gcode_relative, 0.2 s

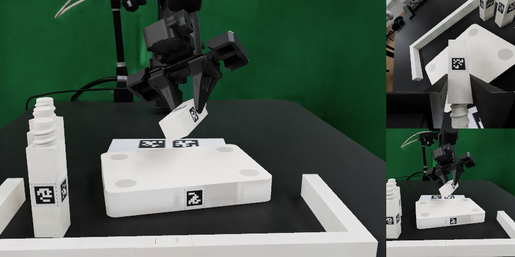R 417 5 96, 72 -1 -70, -41 -82 -41, 26. Camera 1009 -67 230, -96 13 -26, 13 99 1

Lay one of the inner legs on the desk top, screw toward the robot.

G91 G1 X5.4 Y28.5 Z-11.8 A-13.0 B1.5 C15.8 S16.5
